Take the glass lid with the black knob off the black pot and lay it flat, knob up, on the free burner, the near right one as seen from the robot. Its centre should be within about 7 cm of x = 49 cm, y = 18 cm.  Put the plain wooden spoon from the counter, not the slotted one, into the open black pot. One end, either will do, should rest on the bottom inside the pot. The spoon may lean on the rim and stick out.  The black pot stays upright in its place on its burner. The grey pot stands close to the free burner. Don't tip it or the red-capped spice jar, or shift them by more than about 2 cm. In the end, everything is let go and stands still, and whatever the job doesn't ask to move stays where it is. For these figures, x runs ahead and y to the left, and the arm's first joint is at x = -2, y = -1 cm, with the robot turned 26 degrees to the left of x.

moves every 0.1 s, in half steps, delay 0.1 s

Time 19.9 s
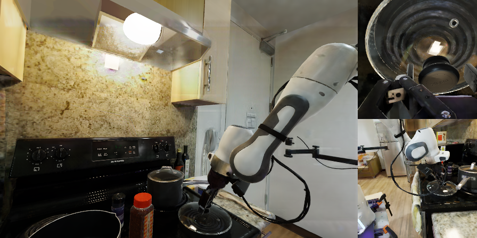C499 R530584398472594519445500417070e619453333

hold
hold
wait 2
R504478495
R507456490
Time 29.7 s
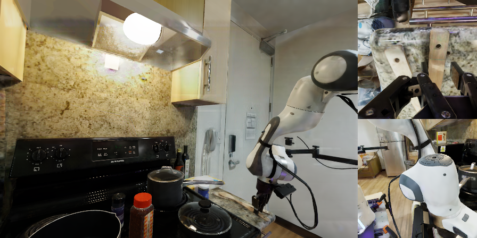C499 R605608438490598516417501444036e620459354

R499522504
R498520506
R499518509
R499514509
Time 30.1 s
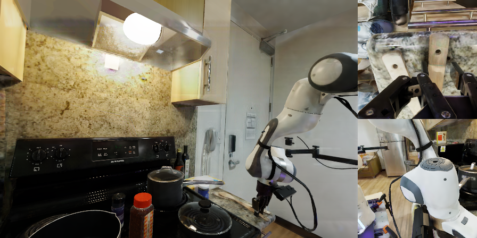C499 R605611438491599514417500445036e619460356

R500510510
R501510508
R501510508
R500510507
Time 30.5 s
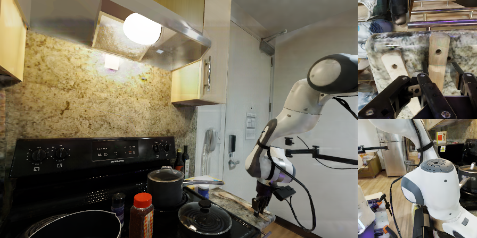C499 R605611438490598514417500445036e619461356

R502510504
R502510501
R501510498
R501510498
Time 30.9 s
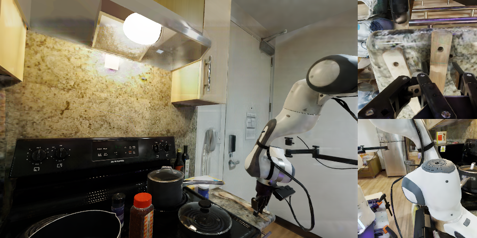C499 R605611439490598515417500444036e619461357

R501510498
R501510498
R502512497
R502512497498500499464
R502512497498500499464
R504508495498500499468
R506510495498500499477
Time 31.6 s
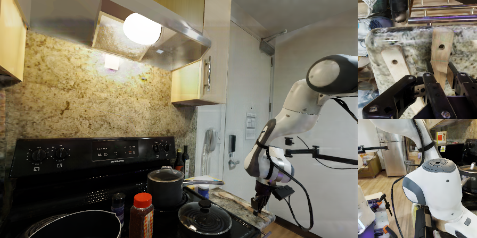C499 R604610440490598515417500444023e619461357

R508510493498500499477
R508510493498500499477
R508510493
R508510493
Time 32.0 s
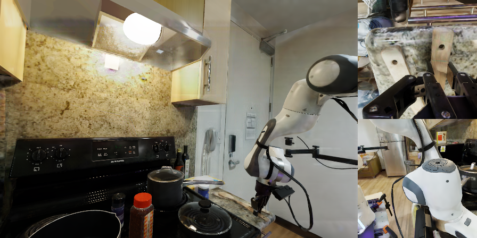C499 R604610440490598515417500444023e619461357

R508510493
R508510493
R508488493
R508464493
R508436493
R501410491
R494378488
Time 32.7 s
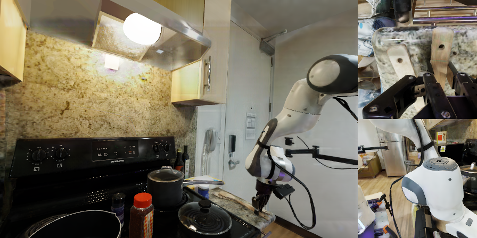C499 R606608441492599515418502443023e621459354

R490358483
R492356477
R496364472
R500402470
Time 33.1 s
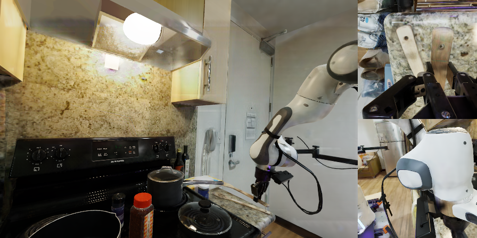C499 R605590443491598515418501443023e627455345

R500438470
R501468471
R504486471
R504490474
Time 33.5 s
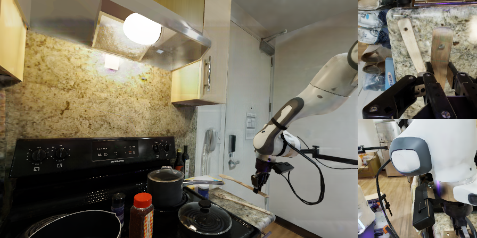C499 R604584442490598515418500443023e632452339

R503488475
R501486478
R499486484
R500490490
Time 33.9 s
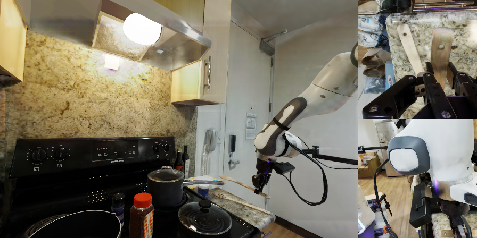C499 R605584440491599514417500444023e633452338

R501494496
hold
hold
R499504504
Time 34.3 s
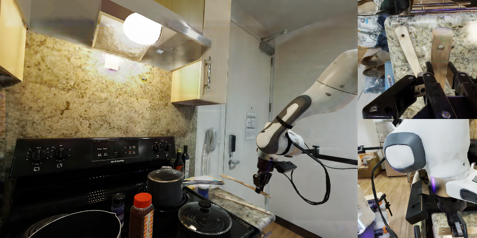C499 R605582438490598514417500444023e635452336

R499504504
R499504504
R499504504
R499504504
R499504504
R499504504
R499502504
R499500504
R500500507
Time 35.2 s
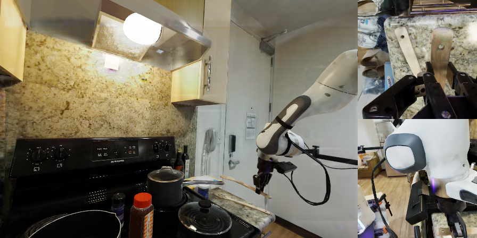C499 R605583438490599514417500444023e634452336

R498498506
R499498504
hold
hold
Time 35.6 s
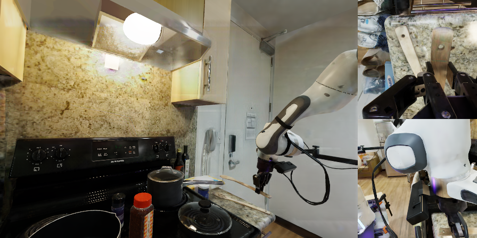C499 R605583439490599514417500444023e634452336

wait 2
R494474495
R487446488
R478406476
R473374463
